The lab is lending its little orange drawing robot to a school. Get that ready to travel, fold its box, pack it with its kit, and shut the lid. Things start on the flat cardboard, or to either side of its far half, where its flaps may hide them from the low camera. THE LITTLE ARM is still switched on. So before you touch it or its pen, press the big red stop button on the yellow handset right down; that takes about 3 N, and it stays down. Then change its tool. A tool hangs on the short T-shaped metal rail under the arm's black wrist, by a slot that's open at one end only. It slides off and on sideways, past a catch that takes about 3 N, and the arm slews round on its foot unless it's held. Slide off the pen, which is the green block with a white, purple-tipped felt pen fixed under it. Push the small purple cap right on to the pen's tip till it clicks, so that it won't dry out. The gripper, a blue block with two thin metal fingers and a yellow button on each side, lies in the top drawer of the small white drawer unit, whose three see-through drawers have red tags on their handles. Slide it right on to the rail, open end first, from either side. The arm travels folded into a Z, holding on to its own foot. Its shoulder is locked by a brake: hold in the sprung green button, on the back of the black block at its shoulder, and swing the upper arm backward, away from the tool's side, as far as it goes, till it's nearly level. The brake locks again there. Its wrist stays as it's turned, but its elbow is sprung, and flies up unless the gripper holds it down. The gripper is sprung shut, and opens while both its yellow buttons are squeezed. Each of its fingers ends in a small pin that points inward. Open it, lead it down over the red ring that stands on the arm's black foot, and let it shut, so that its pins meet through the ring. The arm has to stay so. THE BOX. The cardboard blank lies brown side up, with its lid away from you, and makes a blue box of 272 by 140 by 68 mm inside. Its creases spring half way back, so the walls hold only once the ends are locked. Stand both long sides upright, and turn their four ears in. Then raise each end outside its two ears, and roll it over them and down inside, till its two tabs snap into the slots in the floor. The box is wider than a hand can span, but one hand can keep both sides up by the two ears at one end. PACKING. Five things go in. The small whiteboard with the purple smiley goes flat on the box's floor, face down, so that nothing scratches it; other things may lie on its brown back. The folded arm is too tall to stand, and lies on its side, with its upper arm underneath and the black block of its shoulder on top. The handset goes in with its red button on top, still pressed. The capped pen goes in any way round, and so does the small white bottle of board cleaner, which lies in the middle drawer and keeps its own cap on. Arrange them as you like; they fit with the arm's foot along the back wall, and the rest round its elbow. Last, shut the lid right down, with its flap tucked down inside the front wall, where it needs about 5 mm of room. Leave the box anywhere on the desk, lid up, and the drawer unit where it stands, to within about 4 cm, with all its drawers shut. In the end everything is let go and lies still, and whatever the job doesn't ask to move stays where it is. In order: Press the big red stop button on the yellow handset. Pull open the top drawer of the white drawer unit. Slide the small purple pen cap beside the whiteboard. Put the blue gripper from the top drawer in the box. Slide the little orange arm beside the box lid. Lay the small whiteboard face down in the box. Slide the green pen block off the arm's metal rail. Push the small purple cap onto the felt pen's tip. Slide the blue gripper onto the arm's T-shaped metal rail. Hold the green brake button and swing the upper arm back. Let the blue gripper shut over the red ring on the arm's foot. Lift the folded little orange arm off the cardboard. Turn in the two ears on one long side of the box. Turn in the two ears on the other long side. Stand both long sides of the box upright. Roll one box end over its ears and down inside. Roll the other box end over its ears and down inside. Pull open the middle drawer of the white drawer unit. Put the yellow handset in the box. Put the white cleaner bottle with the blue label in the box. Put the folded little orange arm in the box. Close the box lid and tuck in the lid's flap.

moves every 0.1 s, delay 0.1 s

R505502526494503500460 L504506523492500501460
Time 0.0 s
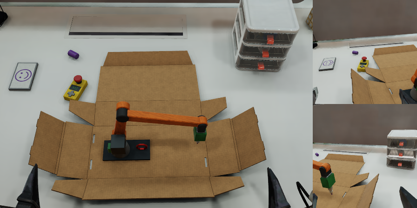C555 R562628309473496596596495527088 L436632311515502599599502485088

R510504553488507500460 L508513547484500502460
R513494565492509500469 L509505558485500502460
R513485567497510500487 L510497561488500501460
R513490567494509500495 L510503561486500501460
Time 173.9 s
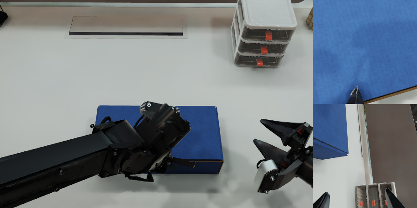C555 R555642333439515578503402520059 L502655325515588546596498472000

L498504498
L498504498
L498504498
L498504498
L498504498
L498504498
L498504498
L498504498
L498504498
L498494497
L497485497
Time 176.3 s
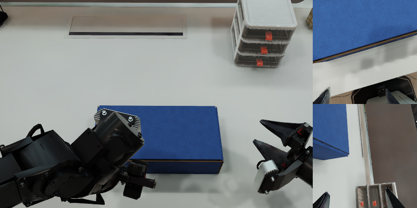C555 R554642333439515578503402521059 L484639309514589544596499471059

L501495502
L501497501
L500498501
hold
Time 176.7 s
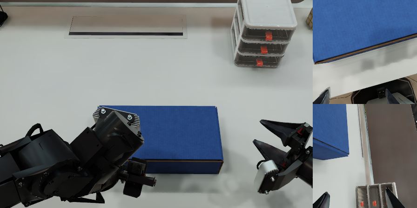C555 R554642333439515578503402521059 L484638310514588545596499472059

hold
hold
hold
hold
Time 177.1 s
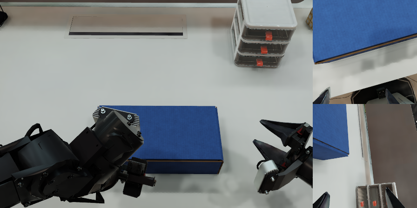C555 R554642333439515578503402521059 L484638310514588545596499472059

hold
hold
hold
hold
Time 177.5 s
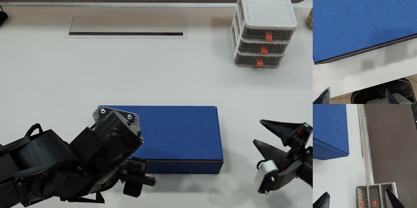C555 R554642333439515578503402521059 L484638310514588545596499472059

hold
hold
hold
hold
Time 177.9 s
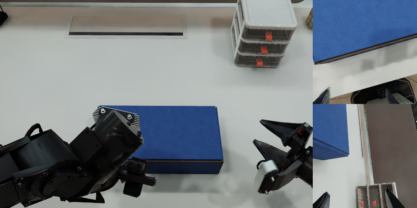C555 R554642333439515578503402521059 L484638310514588545596499472059

done
